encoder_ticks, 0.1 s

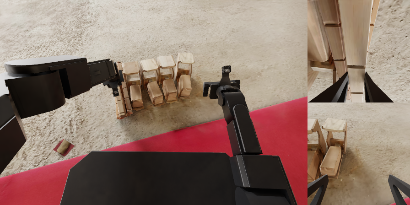R joints -6 9 0 -86 -1 1 34, 610 -272 249, 84 -7 -54, 0 -99 14, 99. L joints 56 -16 -93 36 -75 -33 39, 667 231 143, 17 5 -98, -29 96 0, 25. Torso joints 326. Base. Camera 217 23 762, 49 0 -87, 1 -100 1
1979,2149,2048,1074,2041,2061,2439,99,2682,1866,993,2458,1193,1668,2487,25,326,0,0,2048

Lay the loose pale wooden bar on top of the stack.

1979,2149,2048,1074,2041,2061,2439,99,2682,1872,993,2446,1193,1679,2487,0,326,0,0,2048
